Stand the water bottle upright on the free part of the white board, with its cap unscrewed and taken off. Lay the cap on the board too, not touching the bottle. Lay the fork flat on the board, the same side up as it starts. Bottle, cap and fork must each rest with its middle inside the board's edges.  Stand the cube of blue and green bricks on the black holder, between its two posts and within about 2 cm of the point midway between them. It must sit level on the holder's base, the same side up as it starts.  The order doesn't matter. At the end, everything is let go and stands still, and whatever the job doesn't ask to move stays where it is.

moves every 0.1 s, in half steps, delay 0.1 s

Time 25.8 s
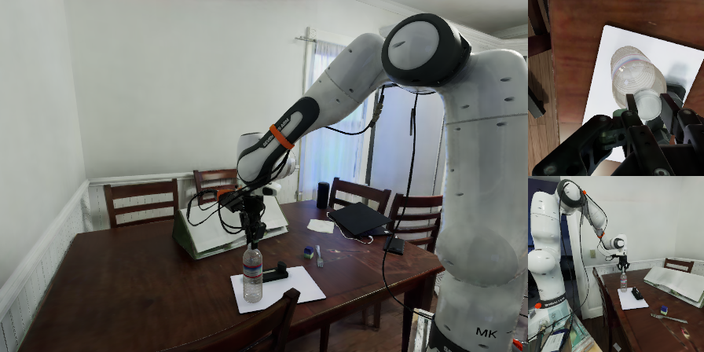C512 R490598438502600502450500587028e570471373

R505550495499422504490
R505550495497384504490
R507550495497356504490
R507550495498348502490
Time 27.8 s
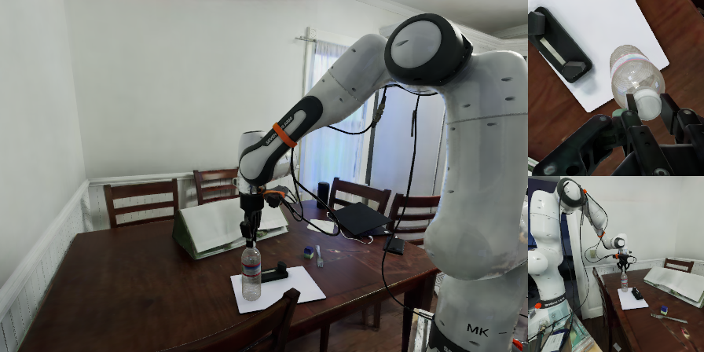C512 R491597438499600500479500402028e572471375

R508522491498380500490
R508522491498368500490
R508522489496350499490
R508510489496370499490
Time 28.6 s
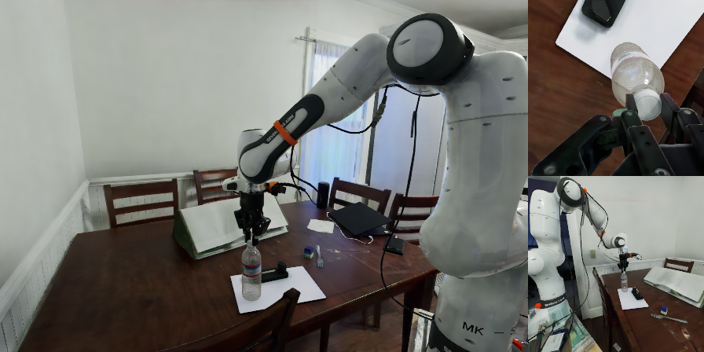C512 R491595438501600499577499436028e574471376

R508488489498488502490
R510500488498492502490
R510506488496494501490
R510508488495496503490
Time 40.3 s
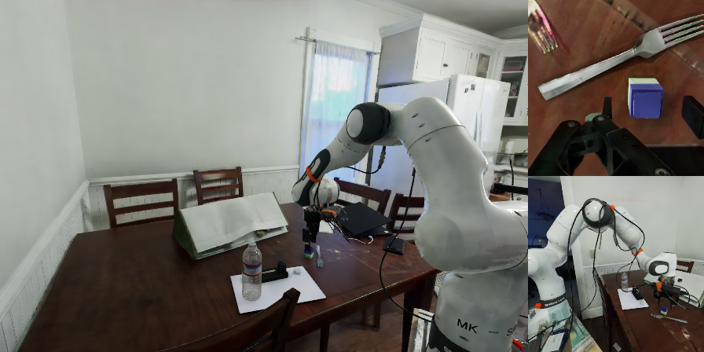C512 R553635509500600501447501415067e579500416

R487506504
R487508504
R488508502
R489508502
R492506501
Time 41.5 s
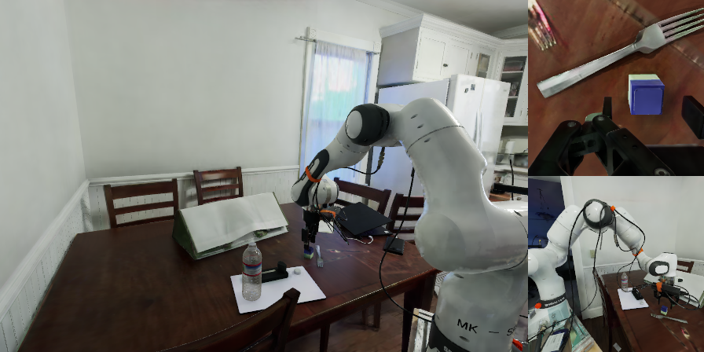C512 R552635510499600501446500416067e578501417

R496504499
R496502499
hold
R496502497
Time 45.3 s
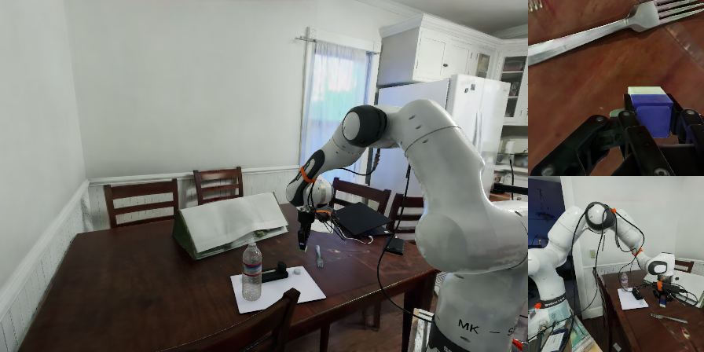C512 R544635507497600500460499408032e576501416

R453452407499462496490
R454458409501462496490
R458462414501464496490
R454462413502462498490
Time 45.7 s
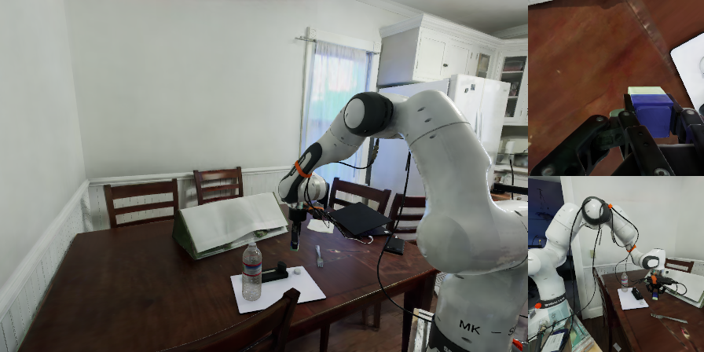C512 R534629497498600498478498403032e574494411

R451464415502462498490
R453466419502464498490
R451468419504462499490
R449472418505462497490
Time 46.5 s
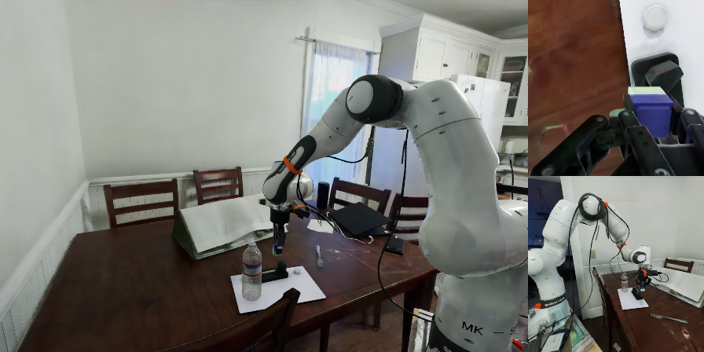C512 R514625477499600496514496401032e570488403

R467514442506468499490
R479530456506472501490
R491538470506476501490
R497544481506484501490
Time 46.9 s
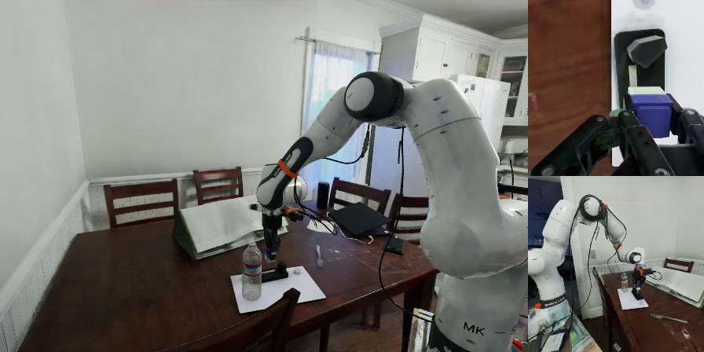C512 R508627469500600497529497404032e568488402

R498542489506490501490
R499538494504494501490
R499530496504496501490
R498522500506496501490
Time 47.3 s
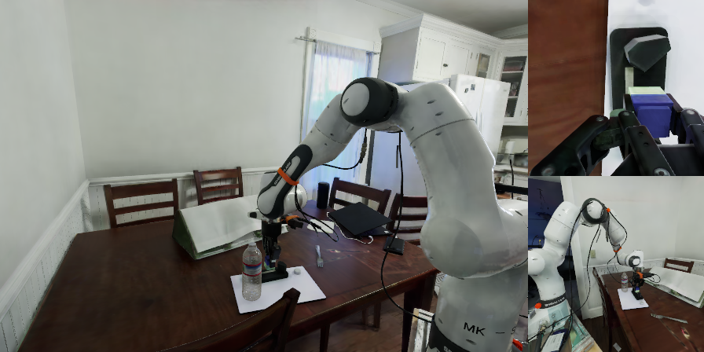C512 R508633467500600496532496405032e567490404

R497518504506496501490
R497518504506498501490
R497518504506498501490
R497518506506498501490
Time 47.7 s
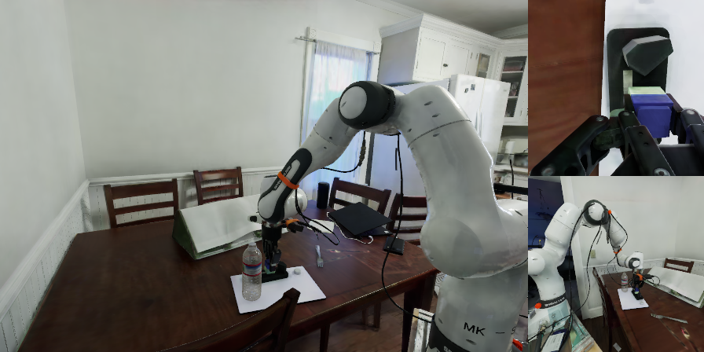C512 R508636467500600496533496406032e566492405

R497512506506498501490
R497506508506498501490
R495502507506498501490
R495500507506498501490
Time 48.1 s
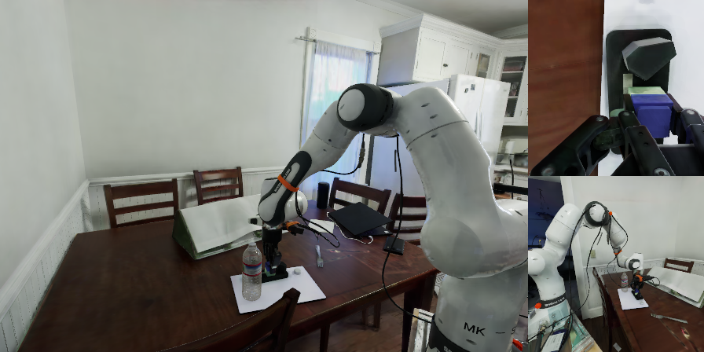C512 R508638467500600496533496406032e566493406

R495500505506498501490
R495500505506498501490
R495500505506498501490
R495500505506498501490
R495500505506498501490
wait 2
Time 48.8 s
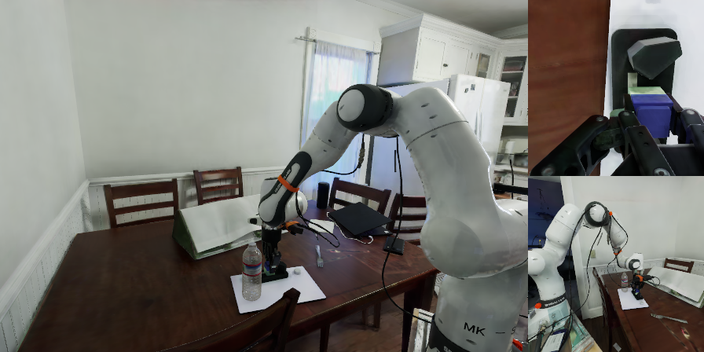C512 R508638468500600497534498406032e566493406

hold
R501498496
R503498494
R503498494
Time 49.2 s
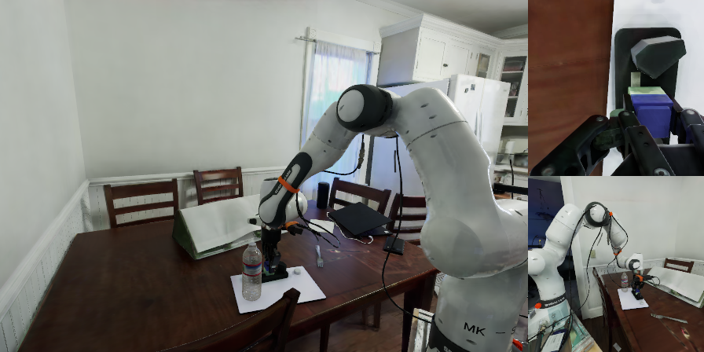C512 R507638468500600498534499406032e566493406

R503498494
R503498494
R503498494
R503498494
R503498496
R503496496
R503496496
R503498496
R503496496
R503496496
R503496496500500500534
R503496496500500500534
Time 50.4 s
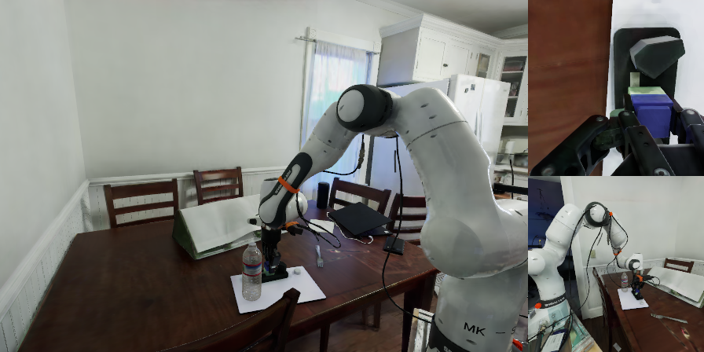C512 R508639468500600498534499406032e566493406

R503496496500500500534
R503496496500500500525
R502496498500500500515
R502496498500500500505
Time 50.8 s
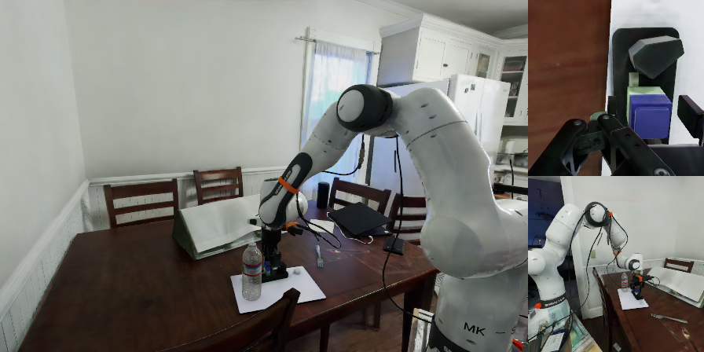C512 R508639468499600498533499406063e566493406

R502496498
R502494498
R502494498
R502494500
R502494500
R502494500
R502494500
R502472500
R502448500
R504416499500504500500
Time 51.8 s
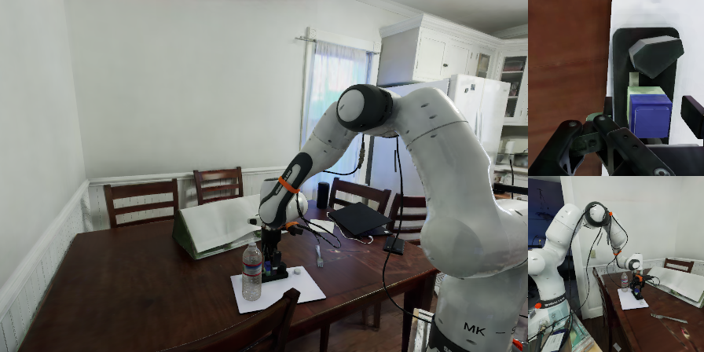C512 R507638468499600499534499406066e566492405

R509392495498510500500
R528404503496524499500
R545426512494538499500
R558458520494548499470
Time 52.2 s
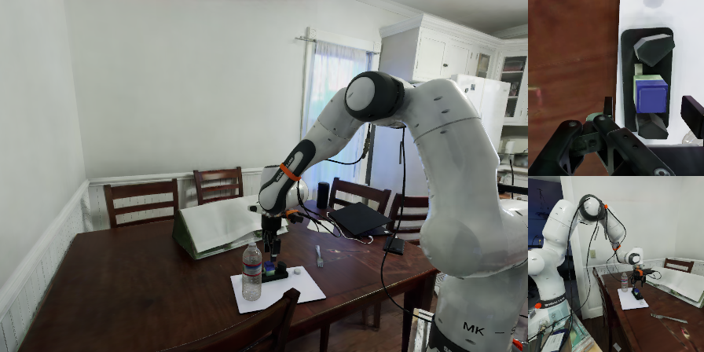C512 R508625471499600502528502404066e569487401

R562482527494552499470
R564496531494554501474
R561502533492554501484
R559502536494554501494
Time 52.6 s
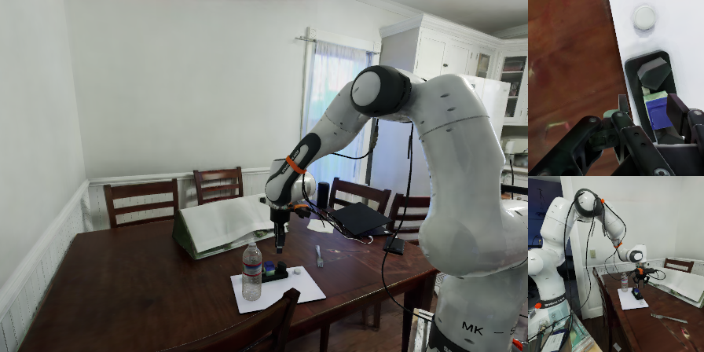C512 R517622476499600502503502400039e572484399

R557502538494554501500
R552504541494554501500
R550506543493554503500
R547508546495556503500
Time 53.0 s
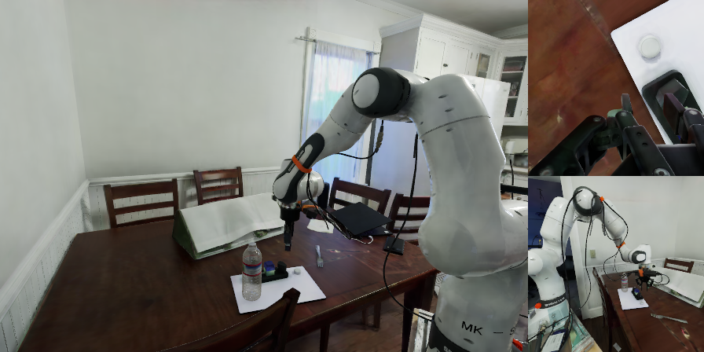C512 R527622482500600502476502403036e574484400

R547512548495556503500
R544518550495554503500
R544522554493554503500
R543524556493554503500
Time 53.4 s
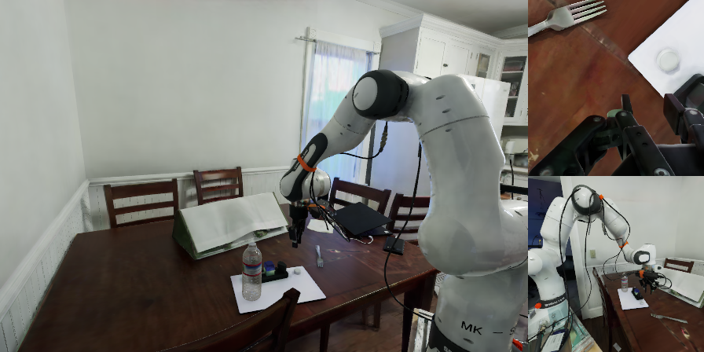C512 R536622488500600502448502415036e575485402

R543526556493554503500
R544528554493554503500
R542528554493554503500
R542530552493554503500
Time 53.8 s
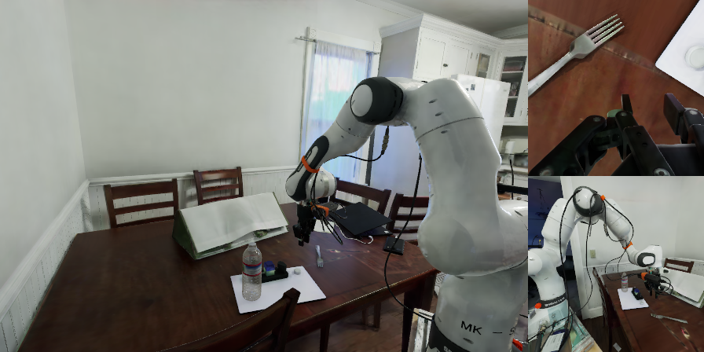C512 R544624495499600503429501430036e576488405

R542530554493554503500
R542532552493554503500
R544534554493554503500
R540536551493554503500
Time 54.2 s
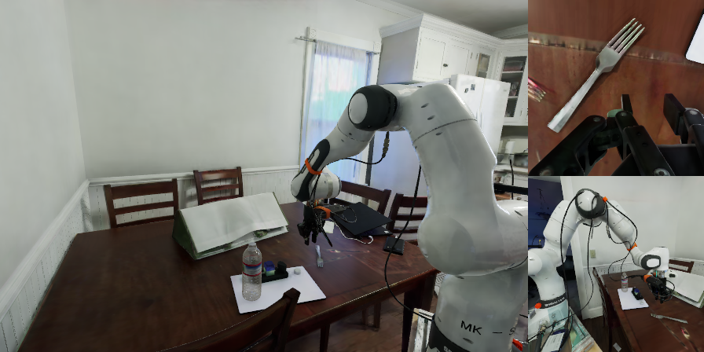C512 R552627501500600503413501451036e576491408

R538536551493554503500
R533538546493554503500
R529538543493554503500
R524540538493554503500
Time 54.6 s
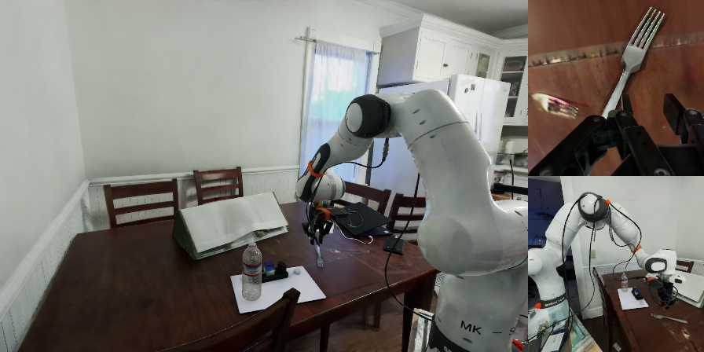C512 R559630507500600503403501477036e576495412

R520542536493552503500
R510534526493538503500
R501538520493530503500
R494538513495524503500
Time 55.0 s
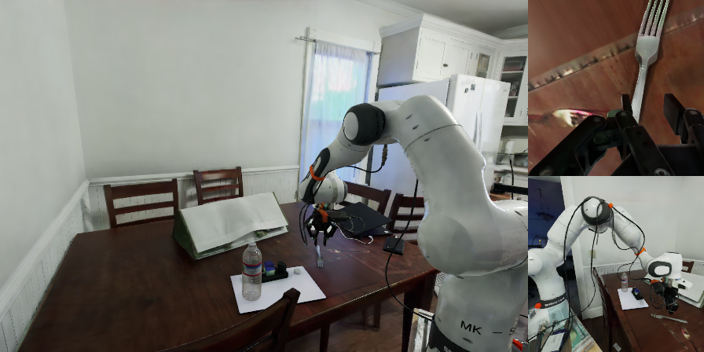C512 R564634511500600503400500501036e576499415

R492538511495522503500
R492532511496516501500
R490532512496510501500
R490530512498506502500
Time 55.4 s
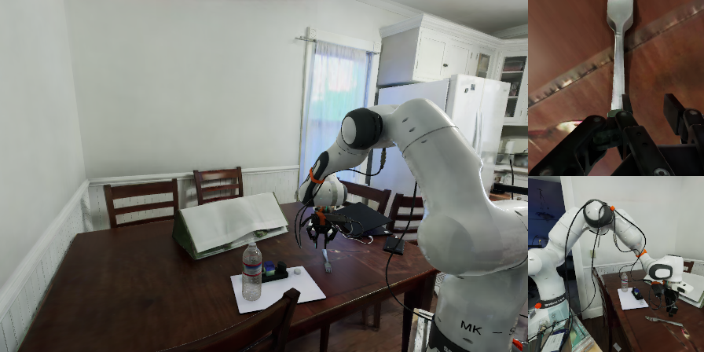C512 R564638512500600502401500511036e576501416

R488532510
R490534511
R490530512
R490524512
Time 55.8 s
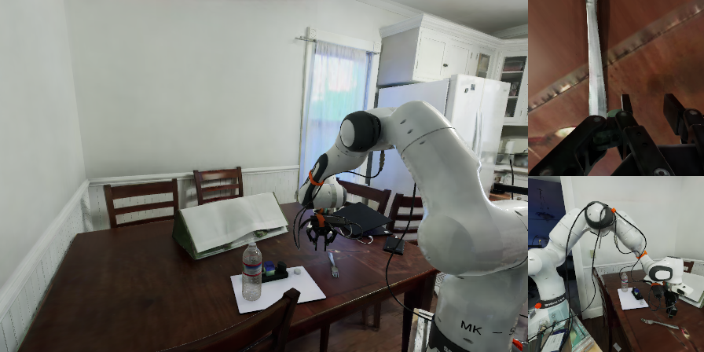C512 R564640511500600502401500512036e575503417

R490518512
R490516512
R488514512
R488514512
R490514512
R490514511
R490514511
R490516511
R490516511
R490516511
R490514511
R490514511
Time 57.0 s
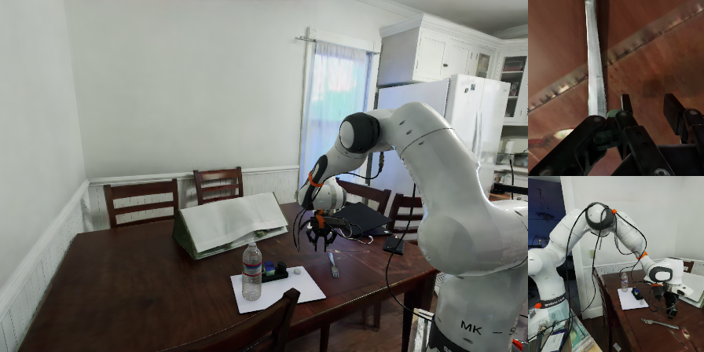C512 R564641512500600502401500513036e575504418

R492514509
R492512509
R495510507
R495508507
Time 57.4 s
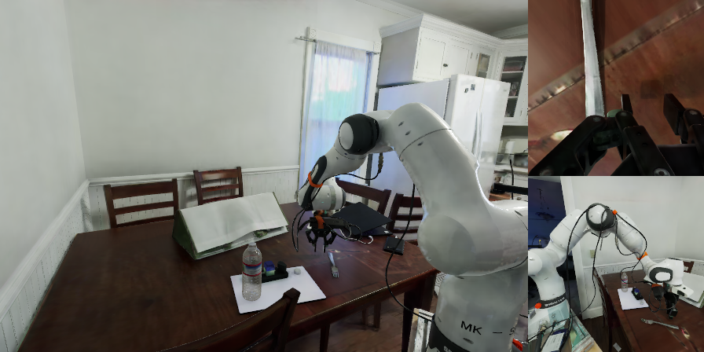C512 R564642512500600502401499513036e575505418

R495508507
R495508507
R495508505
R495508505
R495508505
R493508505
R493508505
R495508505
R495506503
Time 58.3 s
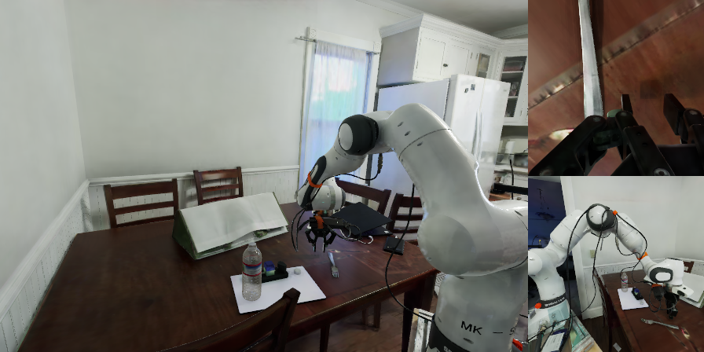C512 R563642513499600502401499513036e575505418

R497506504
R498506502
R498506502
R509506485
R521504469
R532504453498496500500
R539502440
